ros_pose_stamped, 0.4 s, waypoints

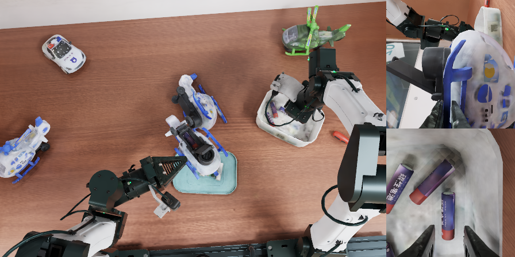R 388 -271 47, 19 11 -98, 78 -62 8, 23. L 223 49 169, 38 -92 -4, -4 3 -100, 5. Camera 54 33 900, 32 -2 -95, -6 -100 0
right_pose: {position: {x: 0.3885, y: -0.2710, z: 0.0466}, orientation: {x: -0.894, y: -0.436, z: -0.109, w: 0.008}}
right_gripper: {position: 0.0234}
left_pose: {position: {x: 0.2234, y: 0.0494, z: 0.1687}, orientation: {x: -0.150, y: 0.705, z: -0.682, w: 0.125}}
left_gripper: {position: 0.0053}

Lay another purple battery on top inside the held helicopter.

right_pose: {position: {x: 0.3915, y: -0.2689, z: 0.0174}, orientation: {x: -0.894, y: -0.436, z: -0.106, w: 0.011}}
right_gripper: {position: 0.0230}
left_pose: {position: {x: 0.2236, y: 0.0494, z: 0.1687}, orientation: {x: -0.150, y: 0.705, z: -0.682, w: 0.126}}
left_gripper: {position: 0.0000}
